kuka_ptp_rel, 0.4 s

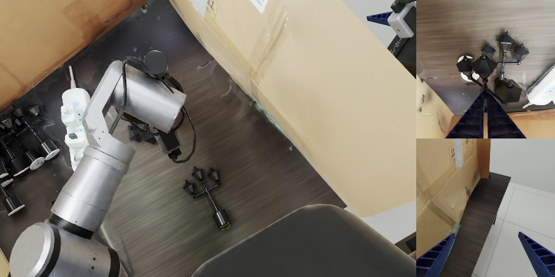R joints 66 -87 -38 -119 20 -14 5, 349 -407 234, 76 33 -56, 41 -91 1, 103. L joints -69 10 -48 -60 39 78 -143, 486 -35 85, 25 -6 -97, 5 100 -5, 7. Camera 158 9 1013, 20 -12 -97, -49 -87 0

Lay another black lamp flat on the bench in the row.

L: PTP_REL {A1 0.75, A2 2.22, A3 0.06, A4 -3.96, A5 2.08, A6 1.13, A7 4.07}
L: GRIP(0.0)
